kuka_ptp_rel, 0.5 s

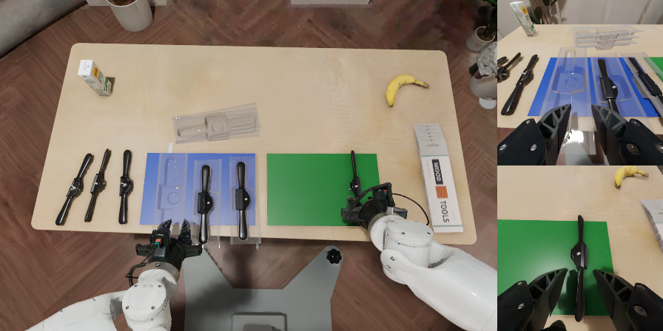R joints -12 -28 -22 -107 112 14 -41, 463 -237 45, 55 4 -83, 7 -100 0, 42. L joints 39 -17 11 -129 -87 -8 59, 369 230 56, 73 4 -68, 6 -100 0, 31. Camera 293 32 854, 29 3 -96, 7 -100 -1

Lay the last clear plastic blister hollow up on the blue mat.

R: PTP_REL {A1 -1.66, A2 -1.73, A3 -0.52, A4 2.47, A5 -0.88, A6 -1.52, A7 1.25}
R: GRIP(42.3)
L: PTP_REL {A1 0.79, A2 -1.01, A3 0.50, A4 1.55, A5 0.72, A6 -0.99, A7 -0.48}
L: GRIP(28.9)
